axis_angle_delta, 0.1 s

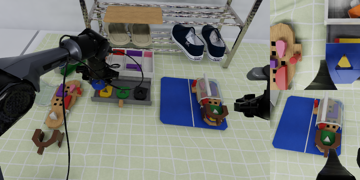R 270 -278 204, 65 6 -76, 9 -100 0, 31. L 422 166 87, 24 13 -96, -1 -99 -14, 51. Camera -20 18 579, 64 1 -77, 5 -100 2

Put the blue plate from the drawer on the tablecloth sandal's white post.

right position: 0.0 0.0 0.0; rotation: -0.72 -0.53 0.45 0.1; gripper: 3.2
left position: -3.7 6.7 0.8; rotation: -0.68 0.65 -0.35 4.2; gripper: 1.1
